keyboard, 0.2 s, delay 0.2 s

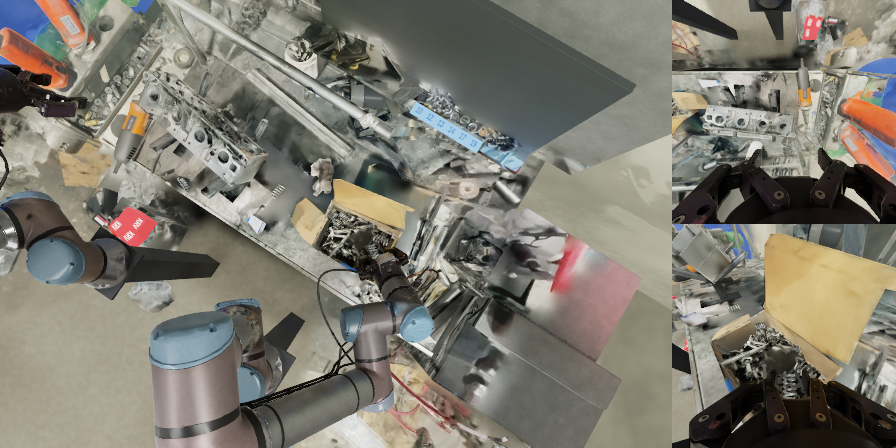R 104 1090 57, -22 79 57, 94 0 35, 43. L -554 749 366, 28 86 42, -84 1 55, 88. Camera 1170, 0 99 12, 100 0 0

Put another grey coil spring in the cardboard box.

R> a31 r25 w17 i1 q5 l4 x1
